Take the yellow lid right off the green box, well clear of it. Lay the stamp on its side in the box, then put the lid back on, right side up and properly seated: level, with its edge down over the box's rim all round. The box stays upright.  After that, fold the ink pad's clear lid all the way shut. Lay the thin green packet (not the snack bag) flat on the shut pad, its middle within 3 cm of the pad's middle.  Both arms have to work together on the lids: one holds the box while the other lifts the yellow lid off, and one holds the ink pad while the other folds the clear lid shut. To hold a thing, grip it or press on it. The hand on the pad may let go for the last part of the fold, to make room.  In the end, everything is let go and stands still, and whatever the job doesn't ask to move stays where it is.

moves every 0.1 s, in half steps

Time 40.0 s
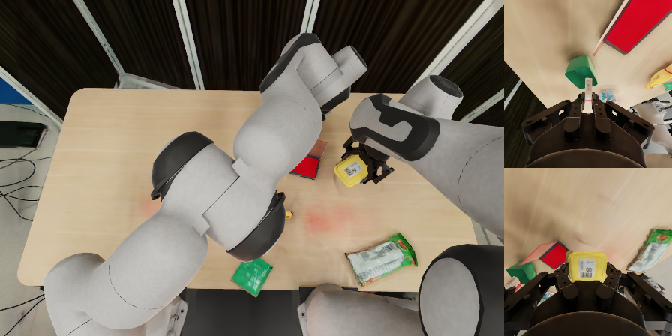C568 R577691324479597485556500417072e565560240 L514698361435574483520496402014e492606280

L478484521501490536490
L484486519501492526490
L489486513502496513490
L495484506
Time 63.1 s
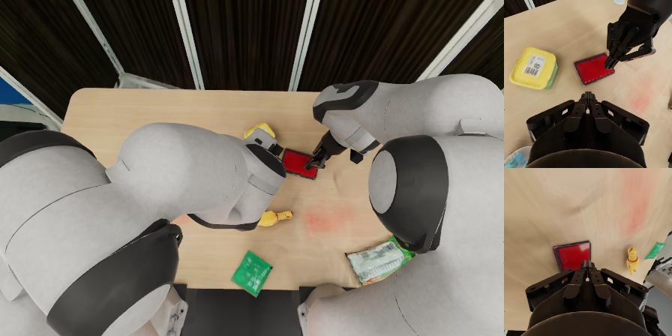C568 R550715336457587477473463411001e563571273 L522708331544587522571480433001e462569261

R503482498 L491480477475502503499
R500488497 L483470473467502502499
R499498498 L480466465458502503499
R496496498 L476466446457502509499
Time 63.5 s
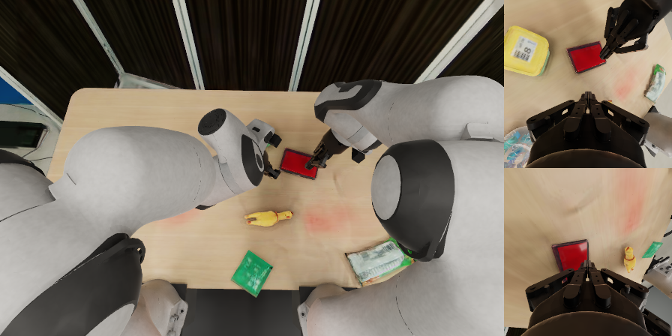C568 R550712336457587476473463411001e563570270 L519701323542591496571464440001e454564254

R496492501 L476476429460502516499
R494490499 L481498401467502523499
R496490498 L480506396474502529499
R496492498 L482516392482500530499
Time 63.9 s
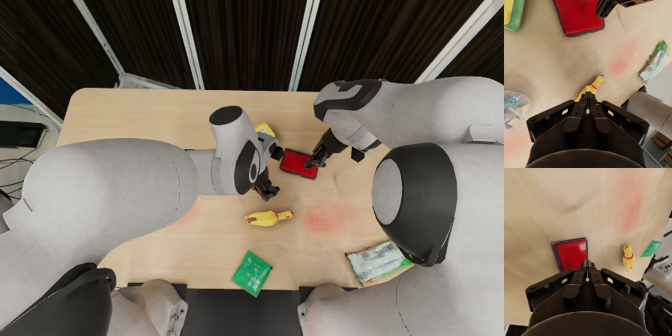C568 R549711336457587477473463411001e563569269 L515700306529593476576463447001e450562248

R496490498 L483522394486500532499
R495492496 L485526397491502531499
R493490497 L485526397492502530499
R493492497 L488526398493502532499
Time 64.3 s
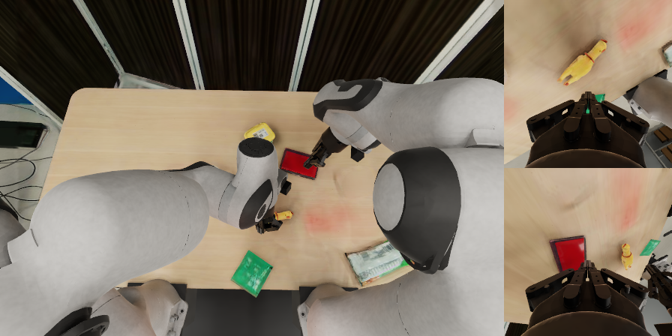C568 R548709336457587477473463411001e563568268 L511706280504594467583479449001e451561243

R494490499 L486526394493502532499
R496490498 L488526398493502532499
R496490498 L487528399492502530499
R496492498 L491524418493500525499
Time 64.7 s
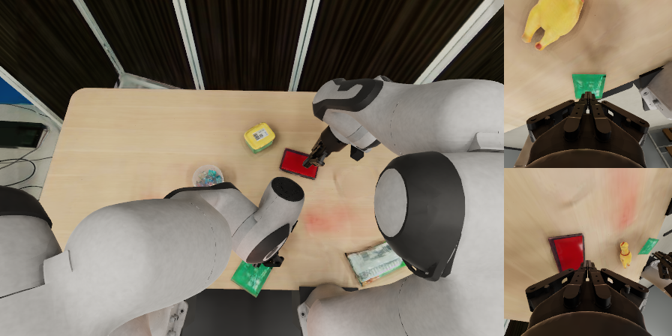C568 R547707335457587477473463411001e563568266 L507711258482591462585496448001e454562242

R496496498 L495520437494500519499
L499508474497500510499
L503502493
L503498505
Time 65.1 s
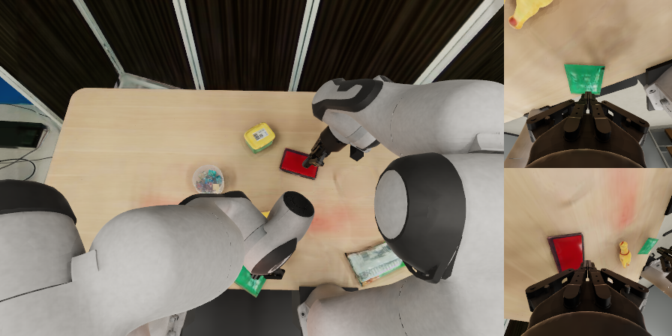C568 R547707335457587476473463411001e563568266 L507713253476589461585500448001e457563243

hold
hold
hold
hold
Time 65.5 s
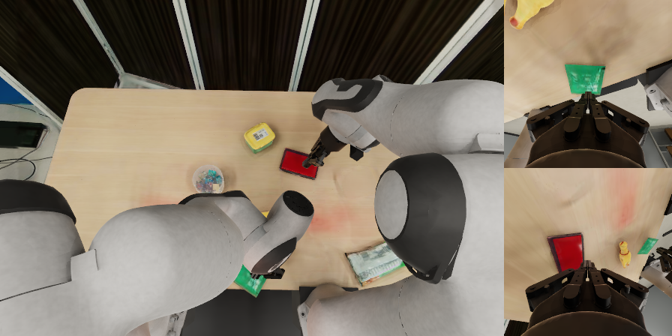C568 R547707335457587476473462411001e563568266 L507713253476589461585500448001e457563243

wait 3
L494518502
L484538504499502498499
L486540505
L493526505
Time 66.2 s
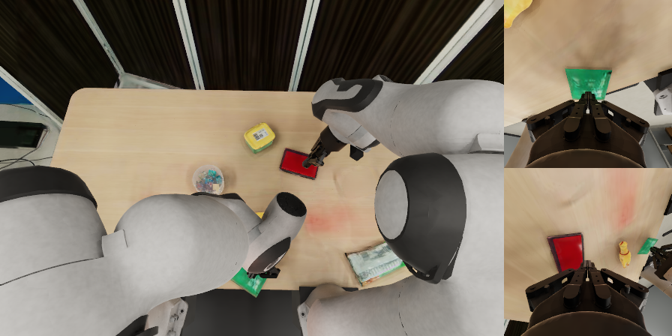C568 R547707335457587476473462411001e563568266 L505719253476589460585499447001e461565248

L504508502
L503508500
L500510500
L501508502
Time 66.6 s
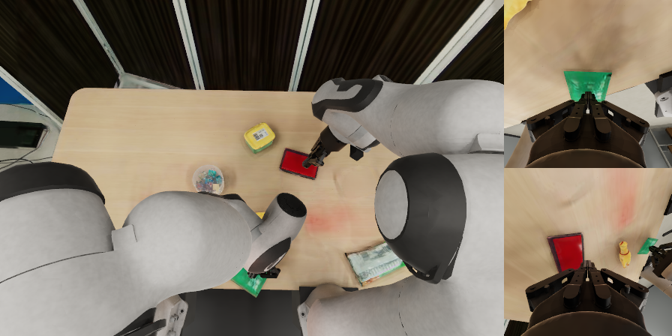C568 R547707335457587476473462411001e563568266 L505720253476589460585499447001e462565249

L495504506
L491504511
L479504522
L471504531
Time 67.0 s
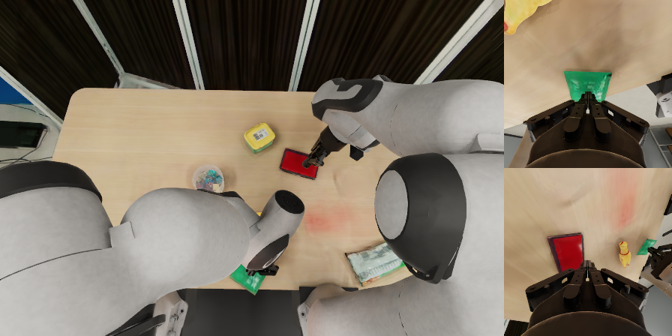C568 R547707335457587476473462411001e563568266 L503720256476589460585499447001e462565249

L459504539
L458504540
L454502543
L454502543
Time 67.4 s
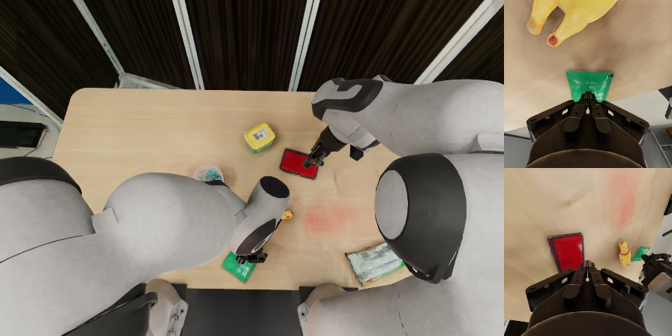C568 R547707335457587476473462411001e563568266 L495720264476589460585499447001e459565251

L453504544
L458506540
L471504525
L475504520
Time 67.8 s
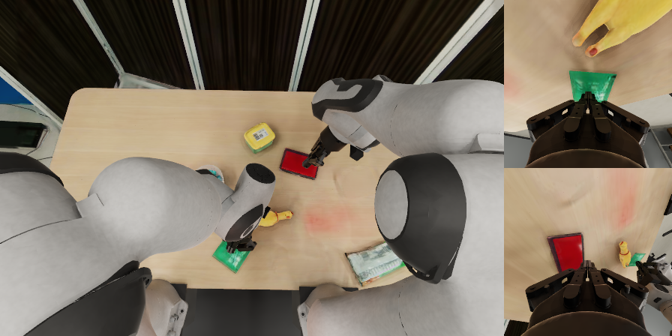C568 R547707335457587476473462411001e563568266 L489720271476589460585499448001e457565252

L475502520
L473500524
L478498518
L487498512
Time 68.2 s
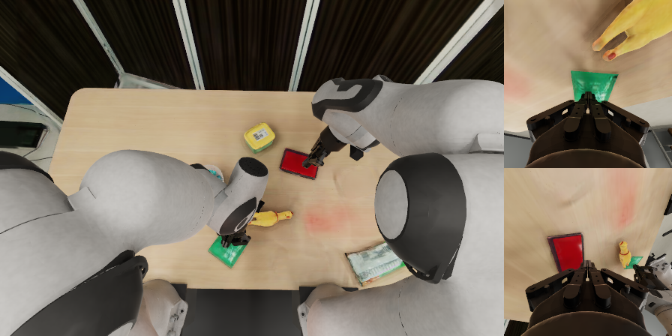C568 R547707335457587476473462411001e563568266 L485720275476589460585499447001e455565253

L488500511
L487502512
L487504512
L488506511
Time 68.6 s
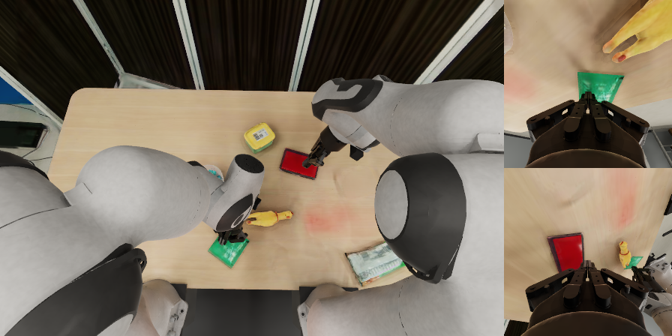C568 R547707335457587476473462411001e563568266 L482721277476589460585499447001e455565254

L490506510
L495506506
L497506502
L498506501
L498506501
L500500500
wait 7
R500472500 L500492500
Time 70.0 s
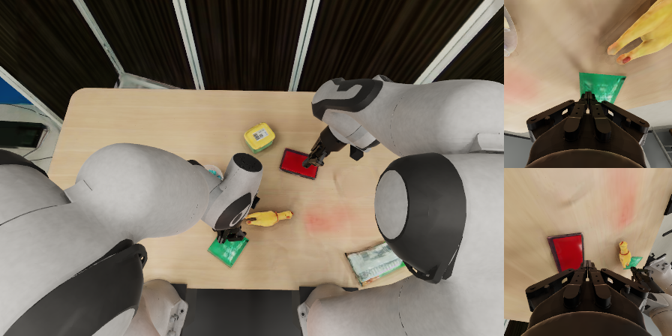C568 R547706335457587476473462411001e563567265 L481721278476589461585499447001e454564254

R500446500 L500484500
R502406499 L499464498
R502390496 L499450498
R494388485502494496499 L497462500
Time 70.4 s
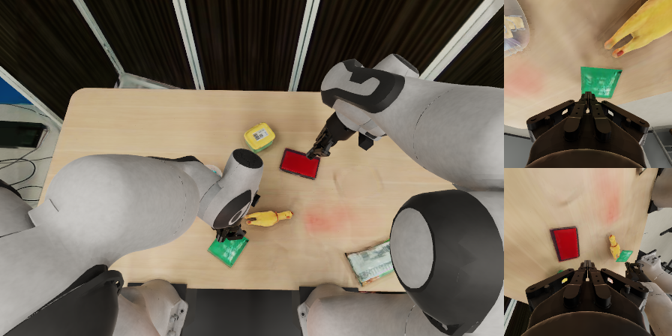C568 R547687335457587476474463411001e563563252 L481714278476589461585500447001e451562249

R484392474504488492499 L496486501496500501499
R464420447511476485499 L492500503
R454440425518464480499 L491496509496502501499
R445470409523458476499 L491490511
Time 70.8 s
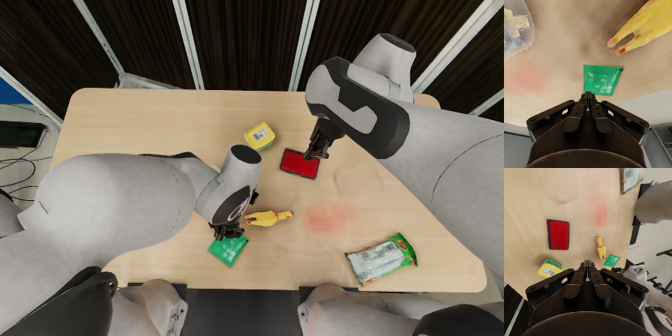C568 R539671324473594477491474404001e561560230 L480713279475588460585499447001e450562248

R445482414524458478499 L489490508497502502499
R448494417524458478499 L490492507
R448500417523458476499 L491490509497502502499
R447500415523458476499 L490490510497502502499
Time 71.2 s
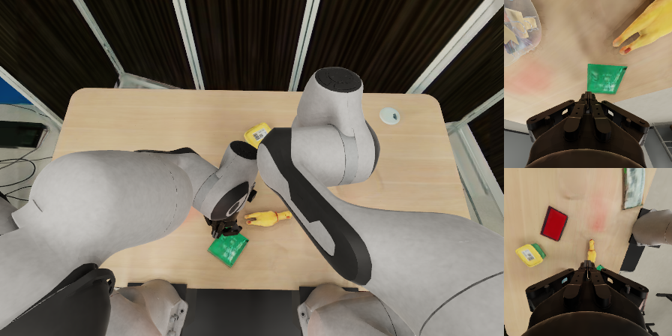C568 R528669306496599488520489403001e562563206 L478711280474587459584500446001e449562248

R445502416524458478499 L490490510497502502499
R446502418522458479499 L490492510496504501499
R448504417522458479499 L490494507
R446506418524458478499 L490494510497502502499
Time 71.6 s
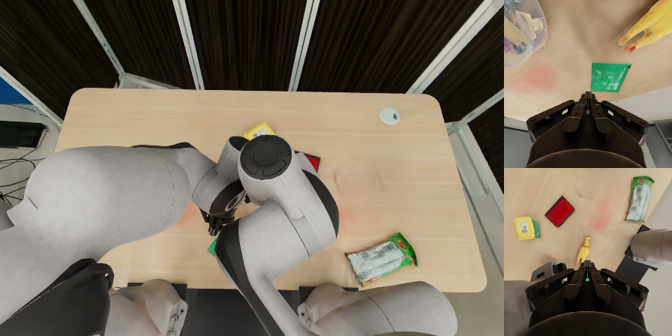C568 R518670291512599504547498412001e568571189 L476710282472586458583499444001e449562248

R446510418524458478499 L490494510
R448526417521458478499 L490498510495502503499
R441536417520458480499 L494500509
R454564432519466482499 L493508507
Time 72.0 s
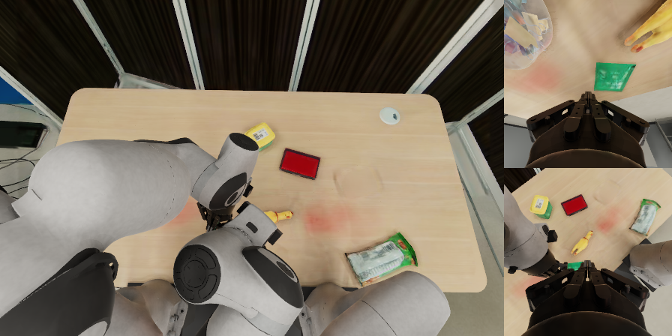C568 R505675272525593528575500434001e576576183 L474710284470585457582500443001e449563250

R462586446517472486499 L493510507497502500499
R476608473507484493499 L497512502
R490612493502494499499 L500514503
R499614506 L500512503
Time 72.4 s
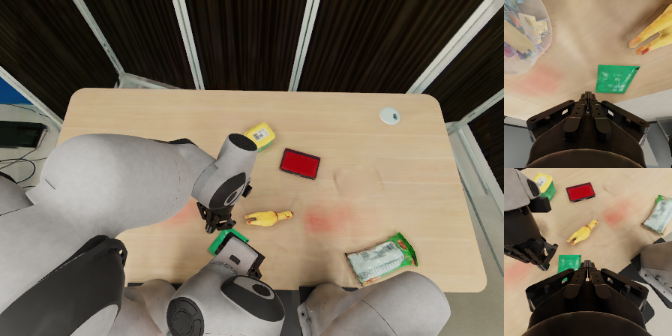C568 R502697266526590535581499442001e564570191 L473713284470585456582499443001e451563253

R496614505 L500512503
R496594501 L500510503
R498572504 L500508503
R498532504 L500504503
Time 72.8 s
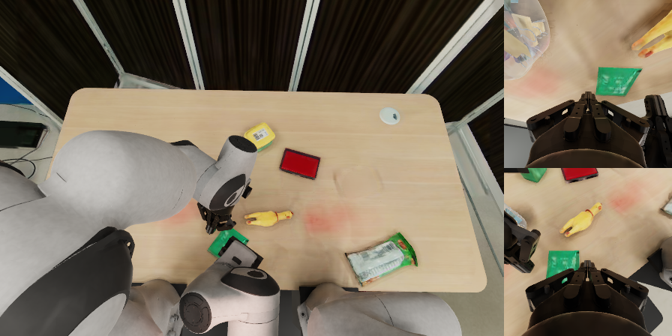C568 R501714266526590535581499442001e544566204 L473715284470585456582499443001e452564255

R498510501
hold
hold
hold
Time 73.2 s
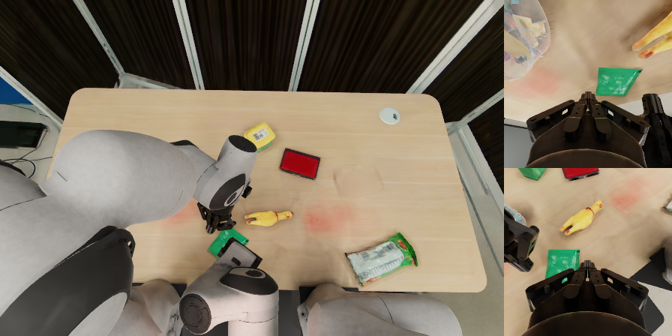C568 R501715266526590535582499442001e542566205 L473715284470585456582499443001e452564255

hold
hold
hold
hold
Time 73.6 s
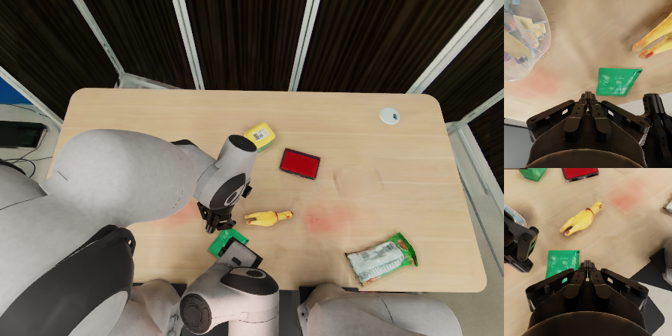C568 R501715266526590536582499442001e541566205 L473715284470585456582499443001e452564255

hold
R498514504500498500499 L504514495500498500499
R496528508501494502499 L507528490500494500499
R493532507 L510534490
R492528503 L510526493
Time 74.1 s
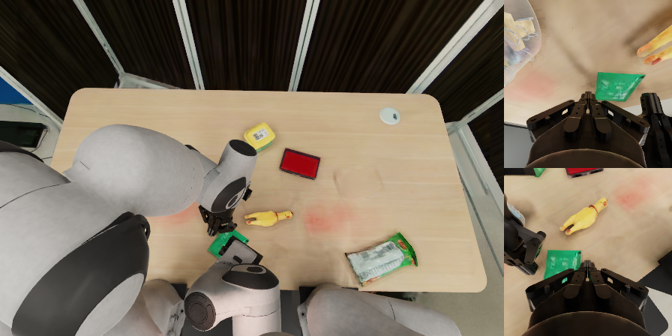C568 R501719268524590537583500444001e535568206 L474720283471584455583499444001e454566259

R493518497 L506512498
R494512499 L503508498
R497508500 L502508499
R497506500 L502508499
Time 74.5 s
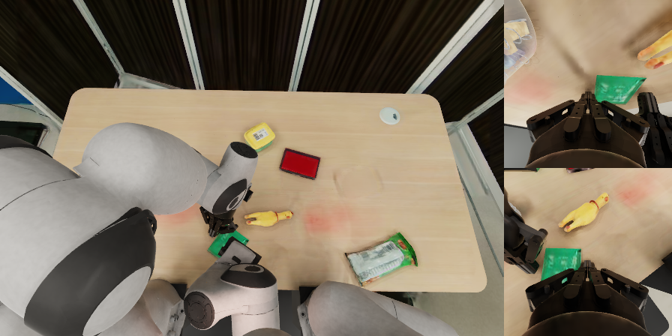C568 R500722268525590537583500444001e532569207 L474722283471584455583499444001e455567260

R497506500 L503506500
R497504500 L503504500
R497504500 L503504500
R497504500 L503506500
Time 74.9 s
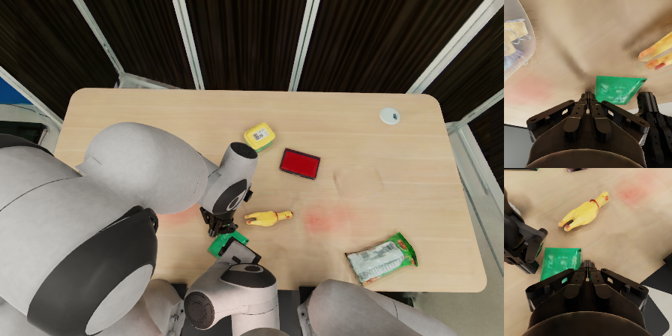C568 R500722268525590537583500444001e531569207 L474722283471584455583499444001e456567261

R497504500 L503506500
R500500500 L500500500
R500500500
R500496500
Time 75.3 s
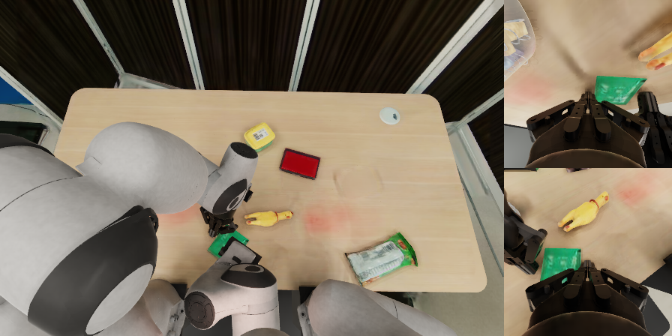C568 R501722268525590537583500444001e531569207 L474722283471584455583499444001e456567261

hold
hold
R499502498
L500502500
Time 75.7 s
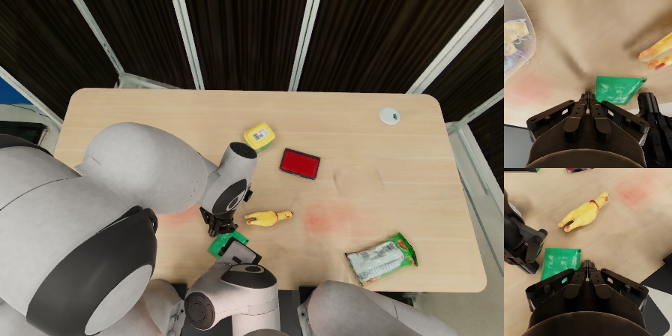C568 R501722268525590537583500444001e531569206 L474722283471585455583499445001e455567261

R499504498 L500504500
R499504498 L500506500
L500506500
L500506500
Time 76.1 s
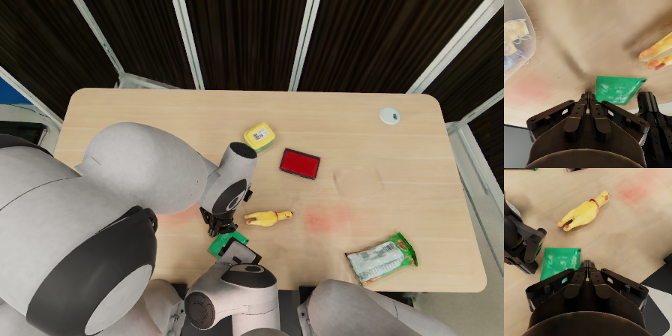C568 R501722268524590537583500444001e530569207 L474722283471585455583499445001e455567261

L500506500
L500506500
L500506500
L500506500
L500506500
L500506500
R496500498 L502502499
R495500496 L504500499501502502499
R492500499 L508500497
R492500503 L509500496
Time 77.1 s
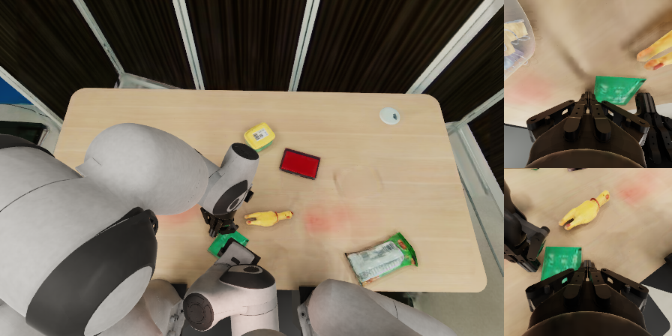C568 R500722268525590537583500444001e530569207 L475722282470585456583500444001e456567260

R492500506 L510500493
R489500508 L508500494
R485500510 L510500493
R500500500500500500499 L500500500
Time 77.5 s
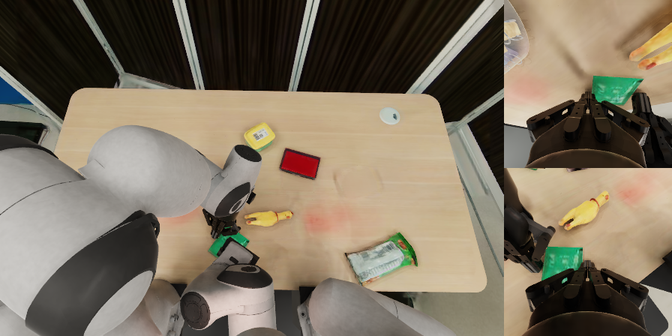C568 R500722268526589536583499444001e530569207 L476722281470585456583500444001e456567260

L500500500
R503490498
R503488498
R505492497
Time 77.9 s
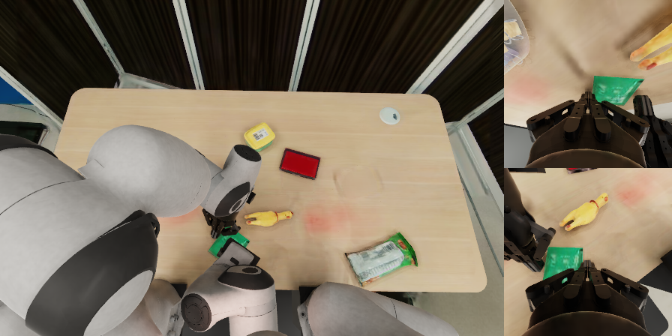C568 R500721267525589537583499444001e532568207 L476722282470585456583500444001e456567260

hold
R499506506 L498500501
R494510509 L493500505
R493508510 L497500502
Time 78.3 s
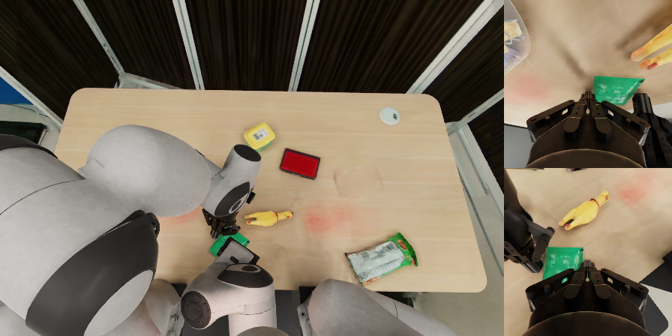C568 R500722268526590536583499444001e531569207 L476722282470585456583500444001e456567260

R493502510 L503500498
R492500506 L508500494
R492500506 L511500495
R490502507 L509502496
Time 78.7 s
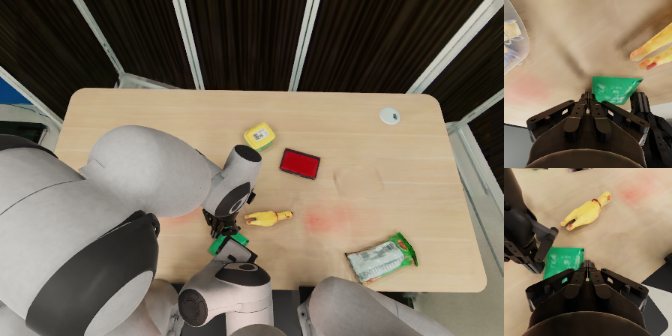C568 R499722268527589536583498444001e529569208 L476722282470585456583500444001e456567260

R493506507 L509506496
R500500500500500500499 L500500500
hold
R503490498
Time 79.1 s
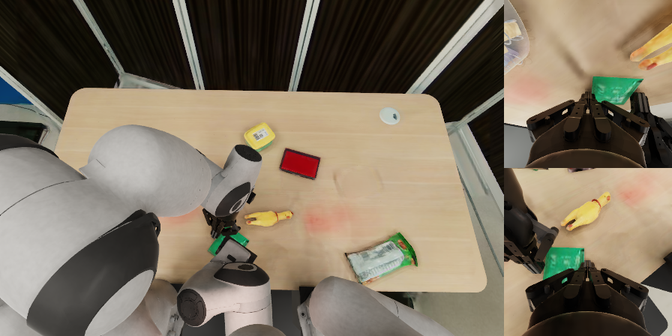C568 R499722268527589536582498443001e529569208 L476722282470584456583500444001e456567260

R503488498
R502492496
hold
R501504502 L498500501
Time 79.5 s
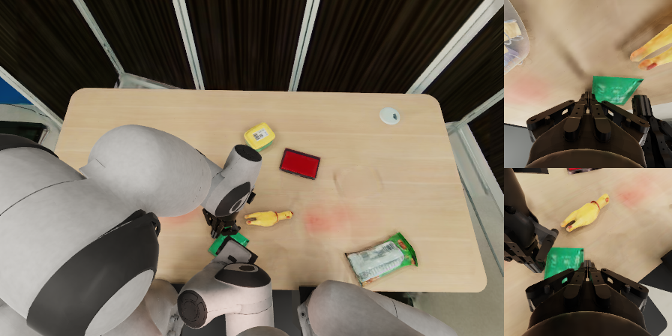C568 R499721268527589536582498443001e531568208 L476722282470584456583500444001e456567260

R502510503501500504499 L495498503
R498508504 L498500501
R497504507 L503500498
R492500506 L509500496
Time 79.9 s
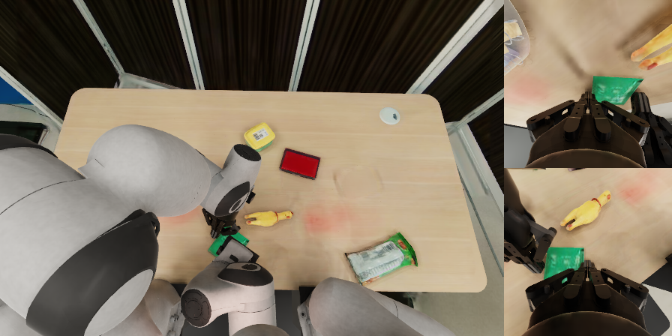C568 R499722268525590536583500444001e530569208 L476722282470585456583500444001e456567260

R491500509 L511500495
R491502509 L509502496
R491504509 L509504496
R500500500500500500499 L500500500
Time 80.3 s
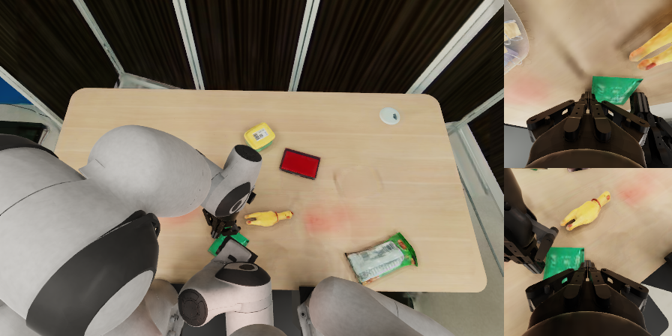C568 R499722268527589536582498443001e530569208 L476722282470585456583500444001e456567260

hold
R503490498
R502488496
R500492497
hold
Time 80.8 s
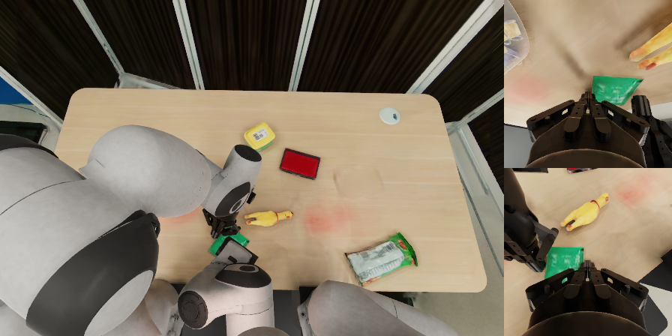C568 R499721268526590536582499443001e532568208 L476722282470585456583500444001e456567260

hold
hold
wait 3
R505500497 L501500502500502500499
R509502496501502502499 L501500502500504500499
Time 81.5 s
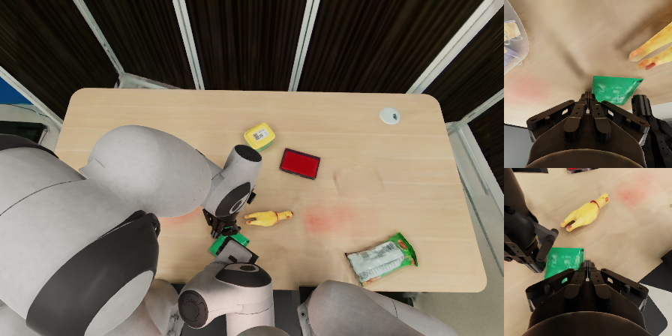C568 R500721268526590536582499443001e531568208 L476722282470585456583500444001e456567260

R508504497
R503504500
R498504504
R498502501
